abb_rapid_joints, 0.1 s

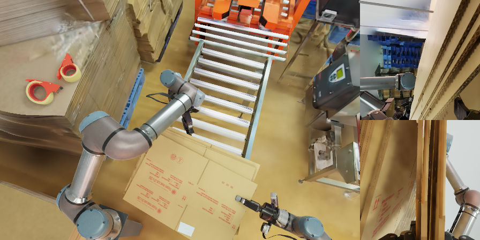R joints 55 -90 144 -58 -28 -104, 307 -165 1025, 13 99 -3, -30 7 95, 28. L joints 69 -47 60 -38 -143 70, 506 127 1091, -79 -56 -26, 21 15 -97, 88. Camera 83 41 2126, 42 14 -90, 32 -95 0
T_ROB_R: MoveAbsJ [54.9,-89.9,143.8,-58.1,-27.8,-103.9], vmax, fine, tool0;
T_ROB_R: g_MoveTo 28.1;
T_ROB_L: MoveAbsJ [69.5,-46.8,59.7,-38.1,-142.6,70.3], vmax, fine, tool0;
T_ROB_L: g_MoveTo 87.6;

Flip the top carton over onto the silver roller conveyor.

T_ROB_R: MoveAbsJ [54.8,-89.8,144.0,-57.3,-27.7,-105.1], vmax, fine, tool0;
T_ROB_R: g_MoveTo 0.2;
